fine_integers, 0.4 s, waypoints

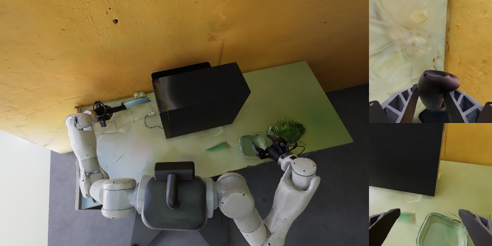R 248 -395 268, 74 33 -59, 41 -91 -1, 82. L 506 407 119, 61 -28 -74, 79 13 60, 28. Camera -47 -40 1197, 39 1 -92, -2 -100 -2
24828,-39526,26831,-25853,-5442,-13096,8240,50628,40659,11948,16884,17427,3060,2834

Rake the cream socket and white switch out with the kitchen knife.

24828,-39526,26831,-25853,-5442,-13096,8240,47514,41944,8799,14696,19627,479,0
